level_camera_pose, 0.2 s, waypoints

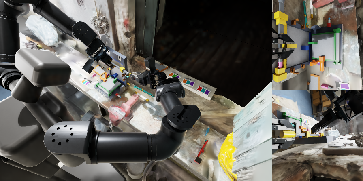R -18 625 636, -74 34 59, 65 11 75, 18. L -163 634 725, 27 91 30, -76 0 65, 10. Camera 824, 0 77 64, 100 0 0
R495656409426534559565511575018 L459659431527591530424500565010

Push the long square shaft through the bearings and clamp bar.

R495656410427534559565511575001 L459659431527591531425500566000
